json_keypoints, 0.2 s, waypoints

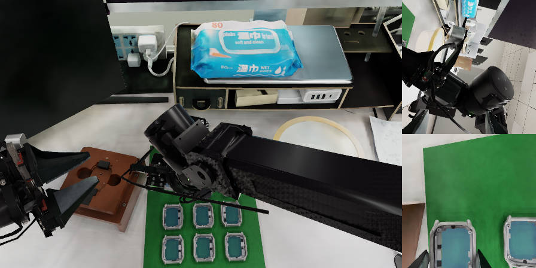R 380 56 47, 39 27 -88, -5 -95 -31, 36. L 326 169 183, 46 -88 -10, 22 1 98, 48. Camera 72 19 604, 59 -3 -80, -5 -100 0
{"right": {"points": [333.4, 23.3, 152.7, 381.0, 82.7, 55.8, 378.3, 29.1, 38.1]}, "left": {"points": [270.2, 274.3, 194.2, 333.2, 168.8, 215.6, 318.4, 168.3, 149.5]}}

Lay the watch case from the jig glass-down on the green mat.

{"right": {"points": [331.2, 53.8, 140.8, 379.8, 74.7, 30.7, 379.1, 29.2, 31.1]}, "left": {"points": [267.4, 286.9, 193.1, 329.9, 181.3, 216.3, 314.9, 180.2, 148.8]}}
